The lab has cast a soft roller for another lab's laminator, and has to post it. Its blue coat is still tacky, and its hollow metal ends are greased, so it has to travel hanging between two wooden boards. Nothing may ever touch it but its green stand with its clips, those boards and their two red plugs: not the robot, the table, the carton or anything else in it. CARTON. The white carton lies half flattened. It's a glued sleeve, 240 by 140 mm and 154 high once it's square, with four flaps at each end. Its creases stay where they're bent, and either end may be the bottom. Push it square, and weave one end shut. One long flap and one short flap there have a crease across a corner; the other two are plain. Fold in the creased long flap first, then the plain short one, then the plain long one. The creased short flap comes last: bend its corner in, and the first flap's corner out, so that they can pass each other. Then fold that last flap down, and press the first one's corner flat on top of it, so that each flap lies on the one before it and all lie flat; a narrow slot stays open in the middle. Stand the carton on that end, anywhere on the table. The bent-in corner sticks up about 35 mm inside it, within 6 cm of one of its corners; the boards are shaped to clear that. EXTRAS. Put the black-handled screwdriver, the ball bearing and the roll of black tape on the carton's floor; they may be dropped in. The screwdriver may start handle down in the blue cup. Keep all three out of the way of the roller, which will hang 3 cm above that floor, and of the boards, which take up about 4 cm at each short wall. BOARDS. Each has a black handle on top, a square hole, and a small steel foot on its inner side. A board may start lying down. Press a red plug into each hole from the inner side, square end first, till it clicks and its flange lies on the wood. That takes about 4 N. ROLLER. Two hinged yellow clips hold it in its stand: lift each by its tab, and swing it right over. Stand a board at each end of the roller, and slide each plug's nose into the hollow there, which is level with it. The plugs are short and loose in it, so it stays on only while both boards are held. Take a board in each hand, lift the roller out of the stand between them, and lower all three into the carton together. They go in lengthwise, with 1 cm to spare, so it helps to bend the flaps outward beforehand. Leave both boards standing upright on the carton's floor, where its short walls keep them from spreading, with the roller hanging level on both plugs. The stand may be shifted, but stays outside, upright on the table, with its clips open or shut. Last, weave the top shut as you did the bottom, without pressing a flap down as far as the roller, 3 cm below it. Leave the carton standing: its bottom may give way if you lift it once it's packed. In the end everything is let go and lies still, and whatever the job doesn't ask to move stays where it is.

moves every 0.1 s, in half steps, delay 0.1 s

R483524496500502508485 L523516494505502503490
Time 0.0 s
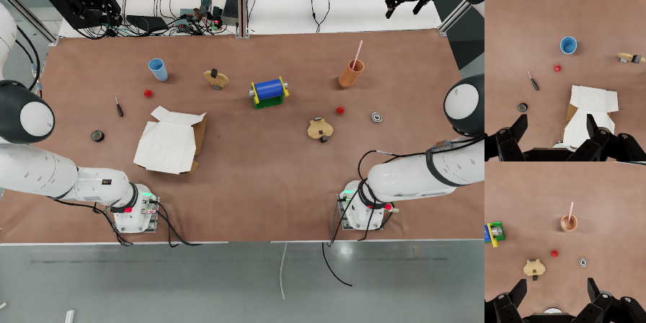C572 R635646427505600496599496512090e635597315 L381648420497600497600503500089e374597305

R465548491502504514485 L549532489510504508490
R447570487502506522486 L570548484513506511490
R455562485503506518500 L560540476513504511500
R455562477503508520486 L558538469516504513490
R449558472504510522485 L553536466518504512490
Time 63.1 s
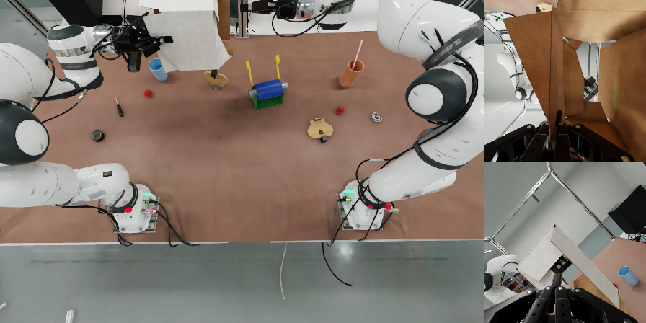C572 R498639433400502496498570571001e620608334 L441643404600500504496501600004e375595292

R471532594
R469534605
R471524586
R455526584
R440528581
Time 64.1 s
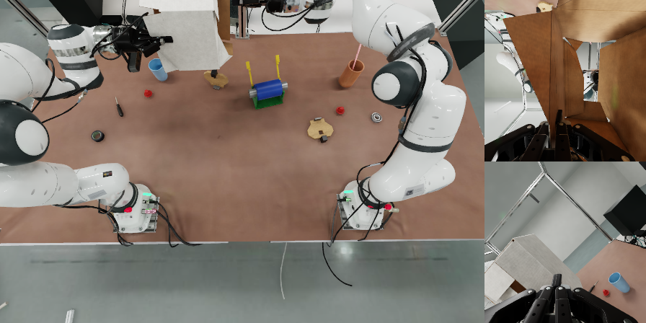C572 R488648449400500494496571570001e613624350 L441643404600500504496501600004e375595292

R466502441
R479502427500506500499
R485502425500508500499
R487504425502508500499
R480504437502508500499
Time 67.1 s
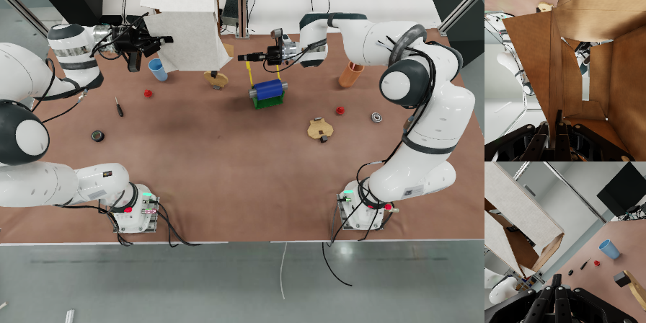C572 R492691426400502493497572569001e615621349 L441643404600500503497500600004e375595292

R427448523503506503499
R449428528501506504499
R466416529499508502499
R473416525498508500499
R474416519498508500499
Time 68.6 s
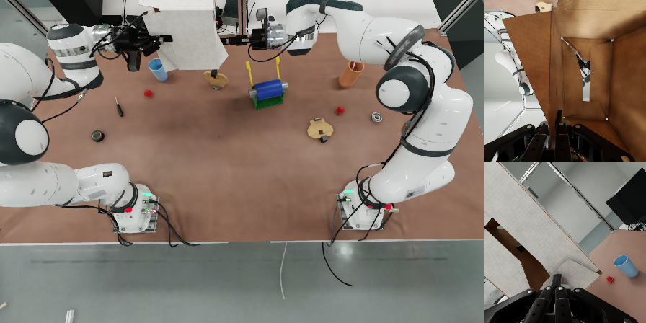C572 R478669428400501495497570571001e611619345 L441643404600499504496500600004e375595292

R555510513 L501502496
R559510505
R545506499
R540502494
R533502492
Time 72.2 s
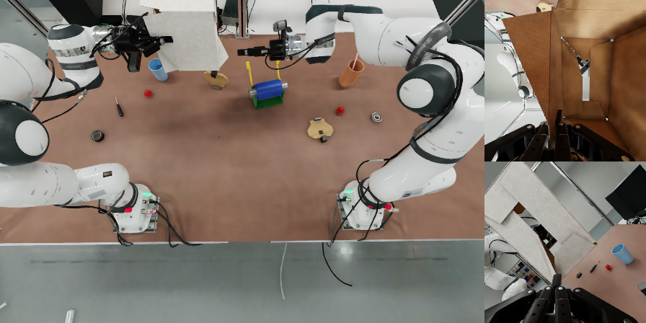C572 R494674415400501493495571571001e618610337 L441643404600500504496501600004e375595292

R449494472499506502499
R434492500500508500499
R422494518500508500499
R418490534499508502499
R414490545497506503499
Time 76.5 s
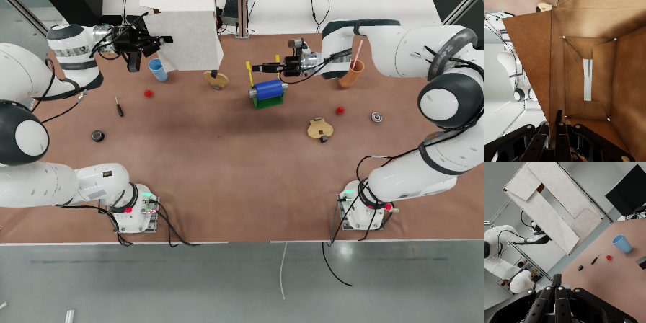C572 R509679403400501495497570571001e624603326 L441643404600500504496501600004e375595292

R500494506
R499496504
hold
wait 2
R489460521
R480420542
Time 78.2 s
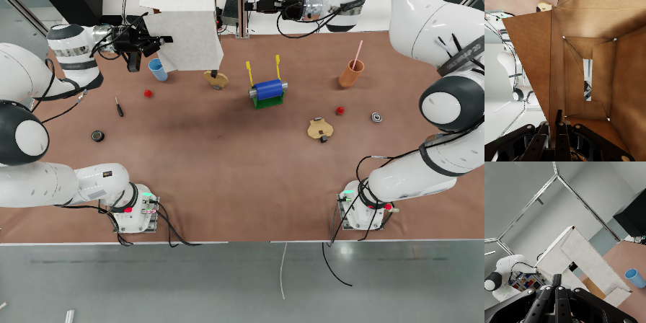C572 R500627425400498496496569572001e622603326 L441643404600500504496501600004e375595292

R435402601495500495499
R428406597495500495499
R408442577
R393474558
R410504544
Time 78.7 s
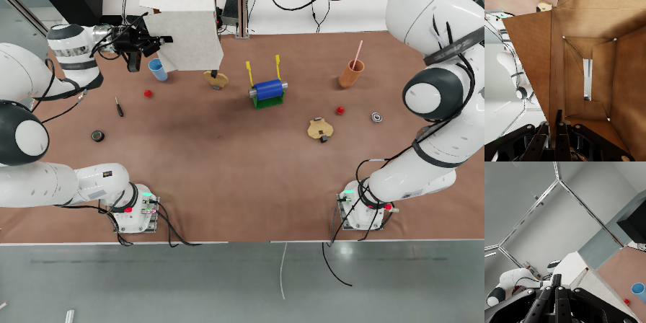C572 R490608435400499495496570571001e618609335 L441643404600500504496501600004e375595292

R406520535
R405522531
R427516529
R443524529
R462534528
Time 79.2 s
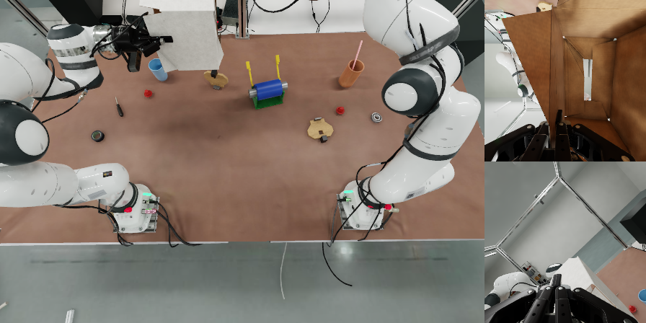C572 R476609435400499494495570571001e611616341 L441643404600500504496501600004e375595292

R477544531497504497499
R483550529497504497499
R484554525
R483556523
R492528518
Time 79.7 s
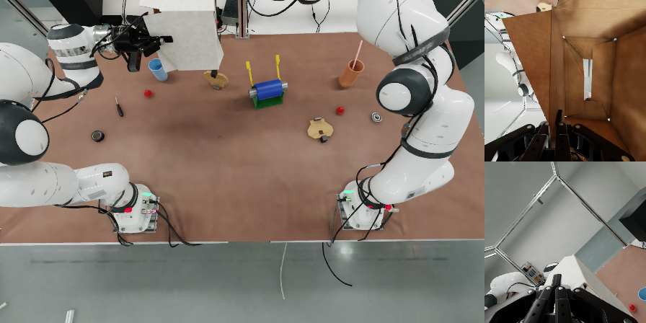C572 R475614436400499494495571570001e609618343 L441643404600500504496501600004e375595292

R502500514
R533492514
R562494515
R562502515
R573514510
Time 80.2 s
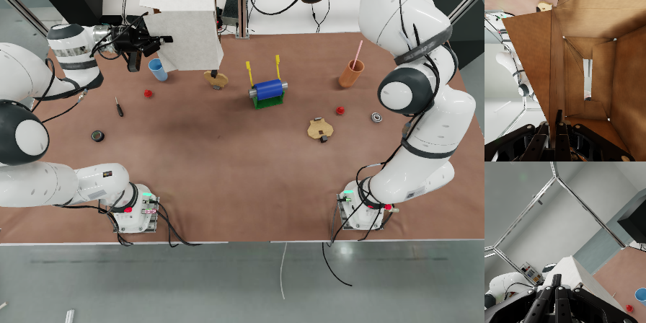C572 R480612439400499495496571571001e611617342 L441643404600500504496501600004e375595292

R569520505
R564524500
R545522499
R538522496
R532520498
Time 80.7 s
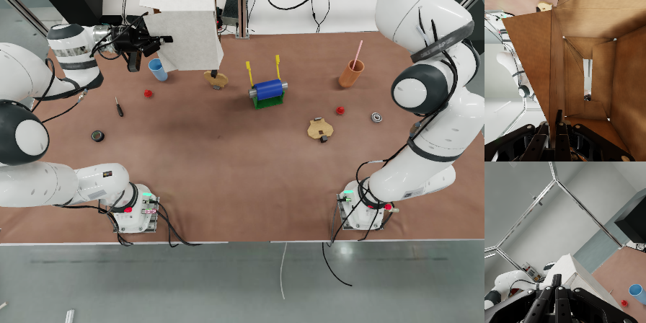C572 R491613440400499495496571570001e617613340 L441643404600500504496501600004e375595292

R531518498
R531518500
R527516501
R525516502
R523516502
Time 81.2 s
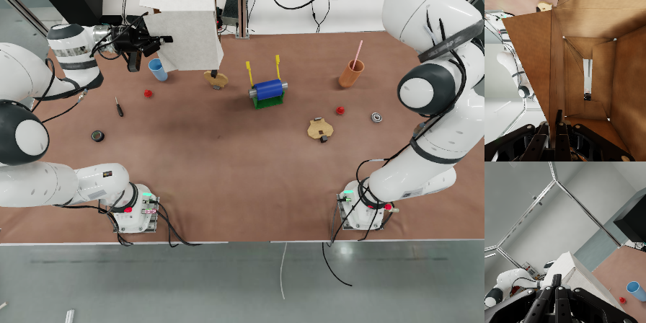C572 R496614440400500495496571570001e619611338 L441643404600500504496501600004e375595292

R523516502
R519516501
R515514502
R509514502
R506514500
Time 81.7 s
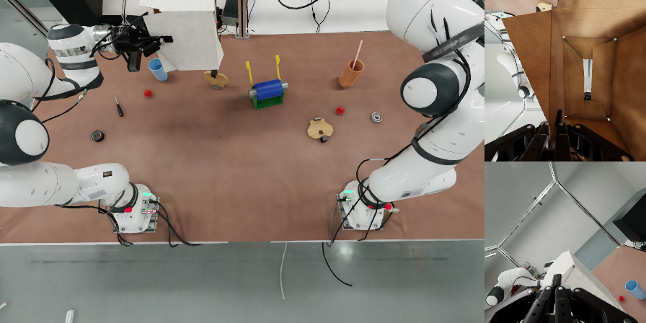C572 R499614440400500495496571570001e620610337 L441643404600500504496501600004e375595292

R504514501
R505514503
R505512503
R505512503
R505512503
R505512503
R505512503
R503512503
R502508501
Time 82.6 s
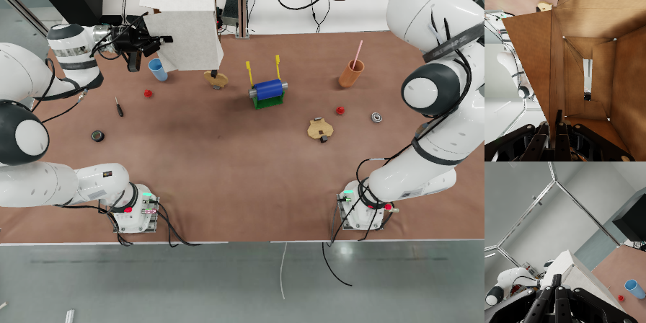C572 R499615440400500495497571570001e621610337 L441643404600500504496501600004e375595292

R500504502
hold
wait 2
R504514483515494494499 L510514491514506507496
R507528463528488487499 L521528484528512513496
R511542448538484480499 L529540476538520519496
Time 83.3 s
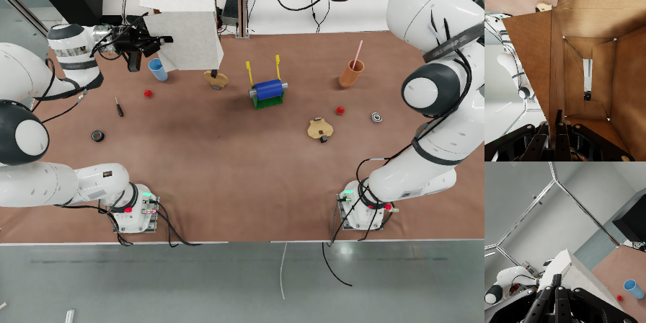C572 R499616438400501493496567574001e621609336 L442644403600501502498495600004e375595292

R513550439543480474499 L535546476541524523496
R515552436545480474499 L536548480543524522496
R516554434545478474499 L537550484543526522496
R517556436545478474499 L537550484543526522496
R517558436546478472499 L535550485545526522496
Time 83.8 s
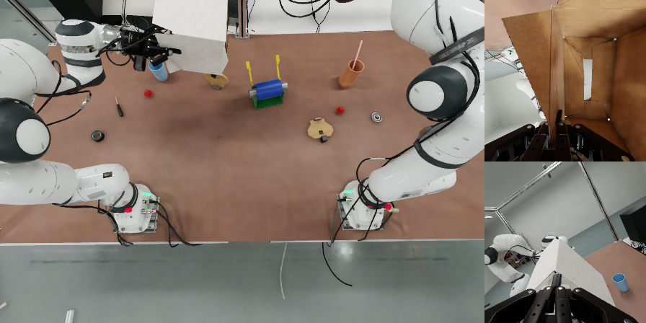C572 R501624427403516483492546589001e622606332 L448652397598515489515469594004e375595294

R517556438547478473499 L535550485545528522496
R517554438547478473499 L535548483545528522496
R515554436545476474499 L535548483544528520496
R513556437545476474499 L535548483544530520496
R513556437547476473499 L532548481542530520496
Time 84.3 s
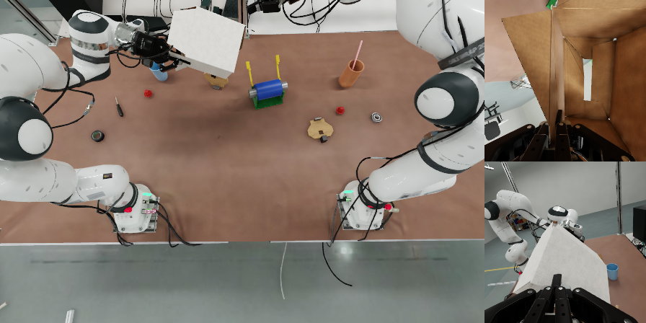C572 R505633416409535476483521596001e623603326 L455661393593531479535447577004e376595297

R513556437547476473499 L532548481542532518496
R513554437547474473499 L533548483542532518496
R513552439547474473499 L533548483542532518496
R512550441547474475499 L533550483541534516496
R512550443547476475499 L533548483541534516496
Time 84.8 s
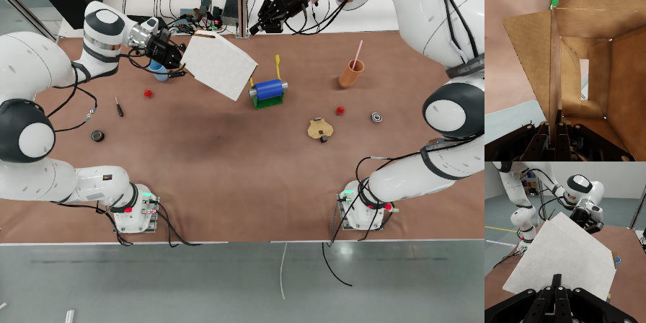C572 R507642404420553474467498594001e623600318 L461669388583548472555435552004e378596298

R511550446547476475499 L531548484541534516496
R511550448549476475499 L531548486539536517496
R509550448550476477499 L531546484539536517496
R509548448550476477499 L531546484539538517496
R512548449550474477499 L533546485539538515496
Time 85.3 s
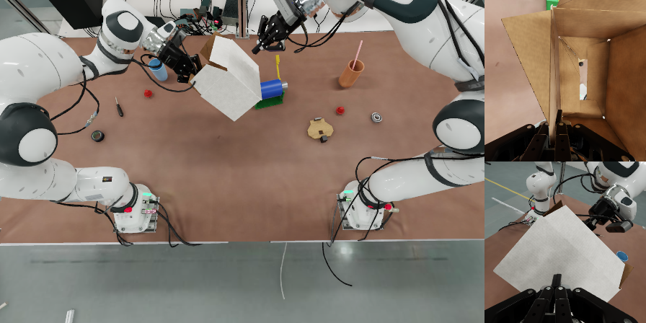C572 R510651392432569477450479584001e624597308 L467678383571563468570432520004e380596298

R512546449550474477499 L533546485537538515496
R512544451550474477499 L533546485537538515496
R512542451550474477499 L531546486537540515496
R512540451550472477499 L531546486535540516496
R512538451550472477499 L531546486535540514496
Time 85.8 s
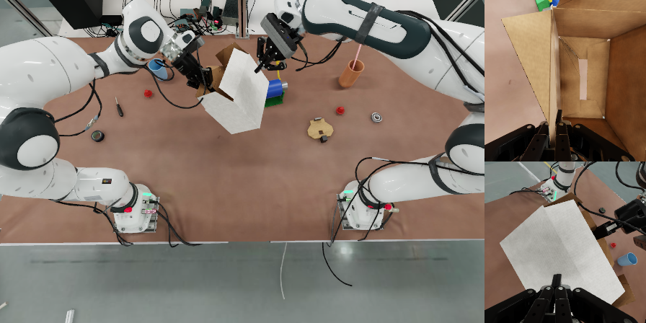C572 R512661381446583485432468566001e625595298 L473687378556577469577438486004e382596299

R510536452550470477499 L531546486533542514496
R510534452548470477499 L534546487533542514496
R508532452548470479499 L534546487533542514496
R508530452548470479499 L536544487533542514496
R508528452550468479499 L536544487531544515496
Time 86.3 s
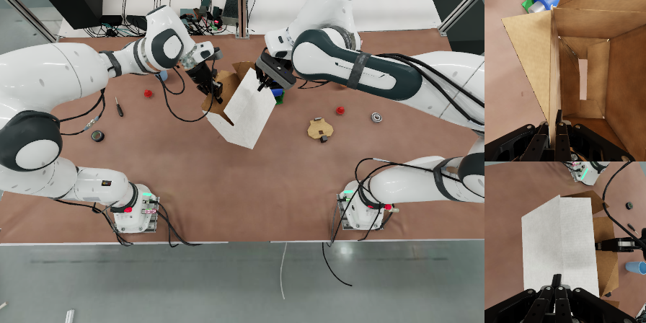C572 R515670370460592498417465543001e627595286 L479695374540588473575452454004e385597301

R506526453550468479499 L534542487531544515496
R506524451548468479499 L536542487529544515496
R504522451548468479499 L536542489529544515496
R504522451548466477499 L538544486527544516496
R502520452548466477499 L538544488527546516496
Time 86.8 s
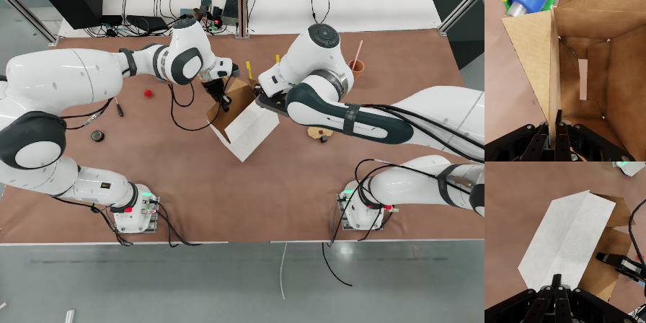C572 R519680359474596514406472517001e629596276 L484704370523596482562471427004e387598304

R500518451548464479499 L540542486525546516496
R497516449546464480499 L540542488525546516496
R497514449546464480499 L538544488523544517496
R497512447546464480499 L539546490523544517496
R492518454546464480499 L533552493520538515496
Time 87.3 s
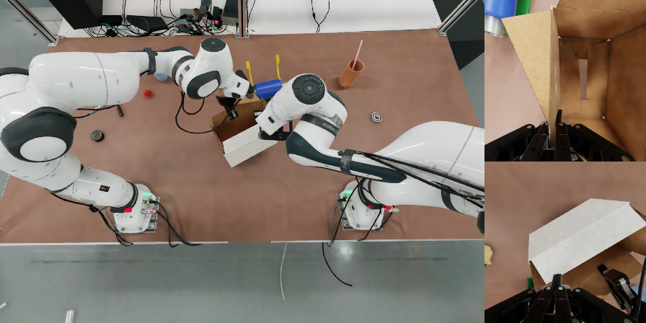C572 R522689349486594532401487492001e631599266 L489712366507600493538491408004e391600309

R489524457546464480499 L530556496518532514496
R483510473536474489499 L523540500511518510496
R476510494524484496499 L517534504505508505496
R471506514517492504499 L513524509
R463506524512496507499 L507520513
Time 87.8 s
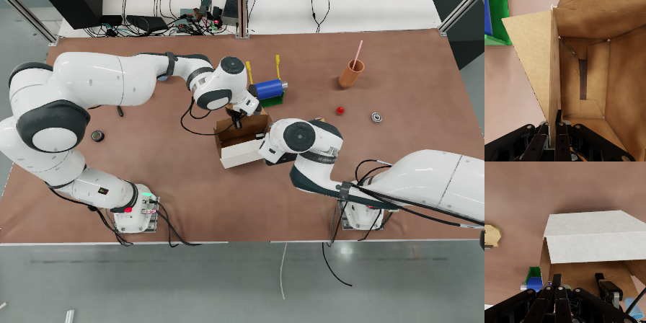C572 R525697344491589545403502477001e631601260 L492721364500600498523498403004e395603315

R458506523510496508499 L505518513
R454506514508496508499 L505514511504496499496
R452500504504494509499 L504518509
R450492496502494510499 L504522507
R451486494502494510499 L503526505
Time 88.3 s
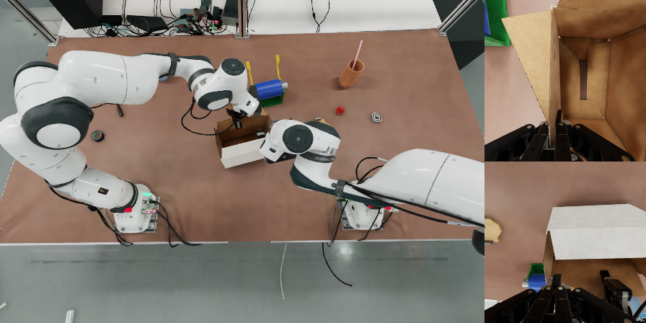C572 R526700348492588547403503477001e629601260 L492723365500600498523498403004e396604317

R450484492502494510499 L503528505
R450482492504496509499 L503530503
R450482492504496509499 L502526501
R450482492504496509499 L502520500
R451482494502494508499 L501520498
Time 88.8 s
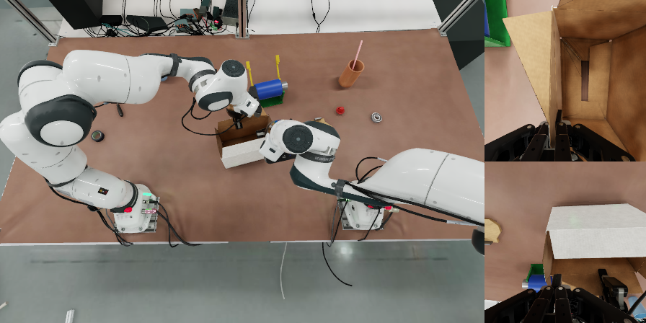C572 R526701348492588548403503477001e629601260 L493725365500600499523499403004e396605318

R451482494502494508499 L500520498
R455484493502496508499 L500520498
R457484493500496506499 L500518498
R459484494500496506499 L500518498
R459484494500496506499 L500518498
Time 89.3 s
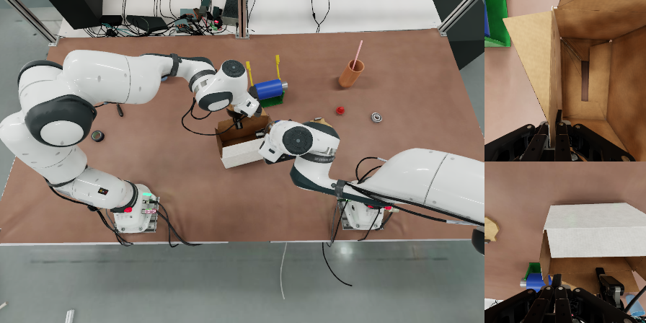C572 R525700348491587548403503476001e628601261 L493725365500600499523499403004e397605318

R459484494500496506499 L500518498
R459484494500496506499 L500518498
R461484493500498506499 L500518498
R461484493500498506499 L497518497
R466488494 L495516495
R472490495 L492514494
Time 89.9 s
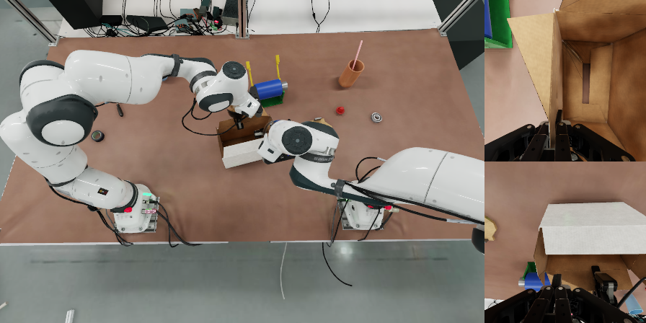C572 R523699348489587548403501476001e628601261 L494725366501600500525500403004e397605319

R474492494 L490514494
R476490496 L490514494
R476490496 L490514494
R476490496 L490514494
R476490496 L490514494
R476490496 L490514494
R476490496 L490514492
R478492495 L490512492
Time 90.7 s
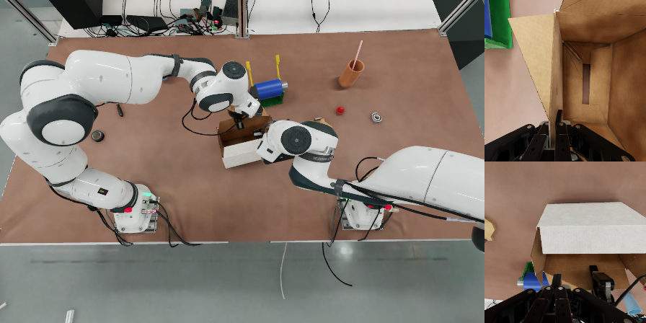C572 R522699348489587549403501476001e628600262 L494726366501600500525500403004e397605319

R485496498 L490512492
R492498500 L490512492
L490512492
L490512492
R502500501 L490512492
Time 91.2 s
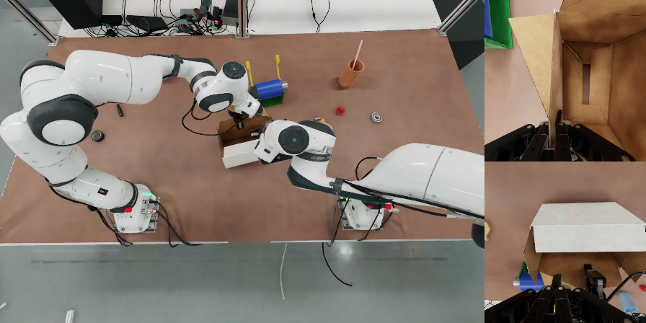C572 R519698347487587548403500475001e627600264 L494726366501600500525500403004e397605319

R505500503 L490512492
R504500501 L490512492
R504500501 L490512492
R504500501 L490512492
R504500501 L490512492
R504500501 L488512493
R504500501 L488512493
R512522514 L488512493
R521544526 L488512493
R521566524 L488512493
R517582516 L488512493
R513574493 L488512493
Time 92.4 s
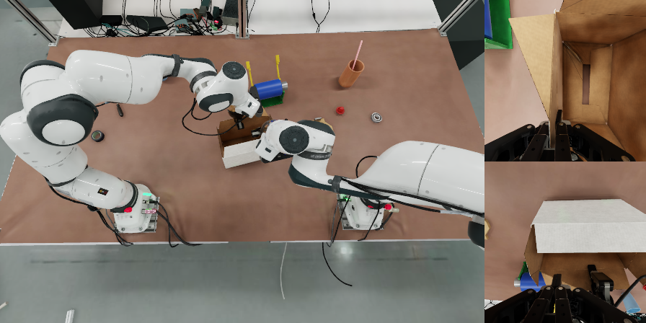C572 R521704351488586549403500476001e625599265 L494726366501600500525500403004e397605319

R510562475 L488512493
R513538455 L488512493
R517518444 L488512493
R519508439 L488512493
R522504434 L486512495
